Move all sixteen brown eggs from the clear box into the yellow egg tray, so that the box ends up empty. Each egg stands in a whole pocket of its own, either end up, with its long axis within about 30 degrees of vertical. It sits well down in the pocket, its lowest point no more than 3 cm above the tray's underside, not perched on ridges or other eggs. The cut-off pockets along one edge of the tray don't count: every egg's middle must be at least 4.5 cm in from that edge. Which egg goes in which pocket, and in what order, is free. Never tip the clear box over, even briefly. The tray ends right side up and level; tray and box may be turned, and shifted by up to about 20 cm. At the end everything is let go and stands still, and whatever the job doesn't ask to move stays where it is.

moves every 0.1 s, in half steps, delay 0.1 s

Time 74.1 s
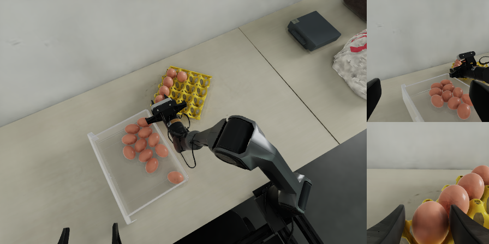C568 R475673350456526586589499546049 L448626242491502600599511509099

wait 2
R500486500501500503500
R500474500503500503500
R500450480501492503500
R498430460500484500500
R496446417489454475500
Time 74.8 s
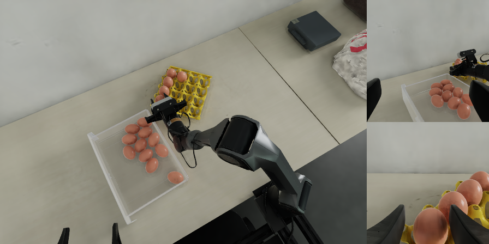C568 R475668350454524586588500547049 L448626242491502600599511509099

R492474378480426452500
R491500364484410425500
R498514372491406413500
R503518385505408406500
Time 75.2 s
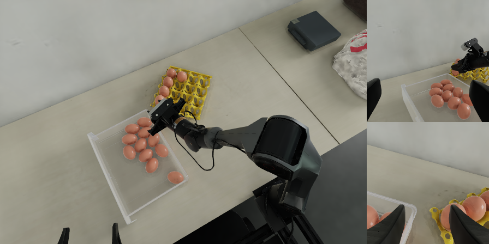C568 R473661332434545560562487577049 L448626242491502600599511509099

R511518393515410404500
R511512402523408405500
R509510401525406410500
R508510399528408409500
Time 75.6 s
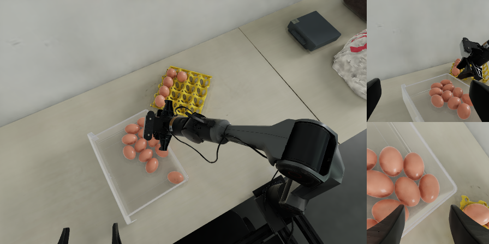C568 R474663317442575532502462593049 L448626242491502600599511509099

R511508402532414409500
R516514406544420408500
R520518406553424407500
R519516405549436421500
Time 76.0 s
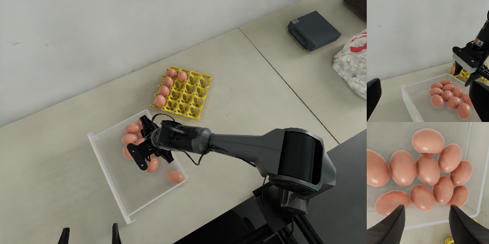C568 R473662301469591526441460570049 L448626242491502600599511509099

R518512407542444436500
R515510428527462460500
R515508447516476474500
R512504473507490485500
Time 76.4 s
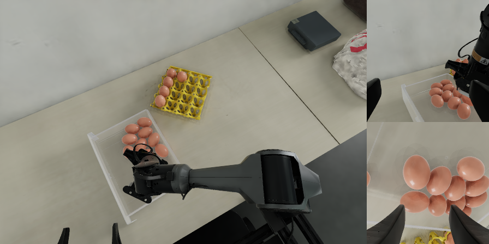C568 R474664287486591539413470539049 L448626242491502600599511509099

R511504490504496491500
R512502497501498492500
R512504497501500494500
R512504497501500494500
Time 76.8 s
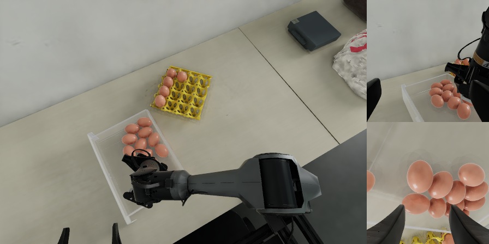C568 R474664285487591540411471536049 L448626242491502600599511509099

R511504496501500494500
R510504498501500494500
R508502497
R503502497
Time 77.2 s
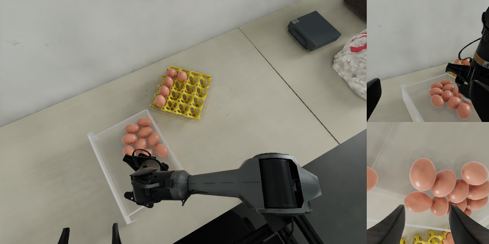C568 R475664286489591541411473536049 L448626242491502600599511509099

hold
hold
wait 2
R497516503
R493530506499504502500
